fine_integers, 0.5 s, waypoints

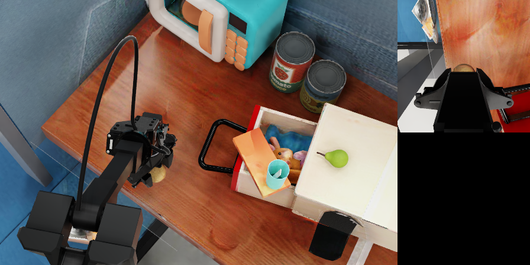R 224 121 72, -1 -1 -100, 100 -2 -1, 36. Camera 28 -131 915, 32 26 -91, 63 -77 0
22407,12091,7156,-22372,-22005,183,3634

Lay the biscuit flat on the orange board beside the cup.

29615,3445,14322,-25999,-17732,26,2936
